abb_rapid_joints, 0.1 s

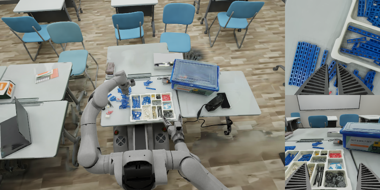R joints -167 -43 22 -164 40 -8 -35, 362 -249 158, 93 2 -37, 2 -100 -3, 119. L joints -18 6 133 -53 -69 45 -46, 647 98 44, 13 -4 -99, -94 -33 -11, 18. Camera -129 -33 1271, 53 -1 -85, -5 -100 -3
T_ROB_R: MoveAbsJ [-167.4,-43.0,21.5,-164.2,40.1,-7.9,-35.1], vmax, fine, tool0;
T_ROB_R: g_MoveTo 118.8;
T_ROB_L: MoveAbsJ [-18.3,6.2,132.5,-53.0,-69.4,44.9,-45.6], vmax, fine, tool0;
T_ROB_L: g_MoveTo 18.3;

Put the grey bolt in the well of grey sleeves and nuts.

T_ROB_L: MoveAbsJ [-16.8,5.7,132.4,-52.0,-69.3,44.6,-44.8], vmax, fine, tool0;
